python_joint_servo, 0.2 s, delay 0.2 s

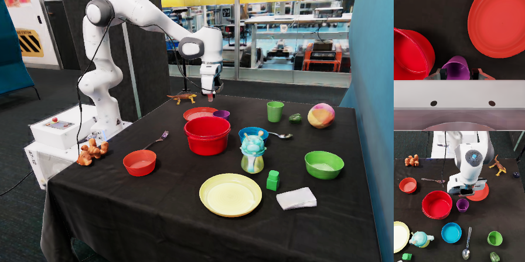R joints 2 6 4 -117 -7 124 46, 570 56 153, 1 -10 -100, -19 98 -9, 41. Camera 992 -922 541, -41 79 -46, 90 43 -6
arm.servo_j([0.043, 0.107, 0.078, -2.042, -0.122, 2.168, 0.799])
arm.gripper.move(0.041)

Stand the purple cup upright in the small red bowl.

arm.servo_j([0.054, 0.158, 0.083, -2.008, -0.148, 2.186, 0.802])
arm.gripper.move(0.040)
